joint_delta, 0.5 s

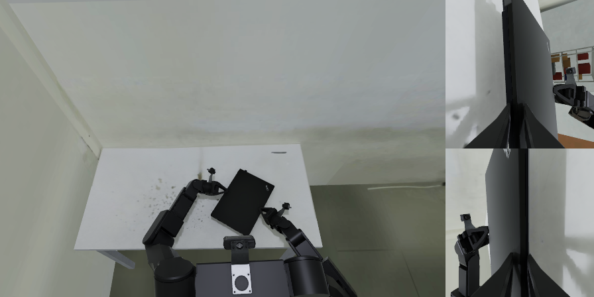R joints 4 33 22 -115 -107 -30 13, 367 -148 60, 70 56 -43, -26 -36 -90, 15. L joints 36 -20 -44 66 97 -11 -64, 478 29 63, -1 -90 -43, -32 -41 86, 15. Camera -99 44 1322, 56 -1 -83, -3 -100 -1

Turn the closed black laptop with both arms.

R586402516449555515374485 L560575474316523318386485
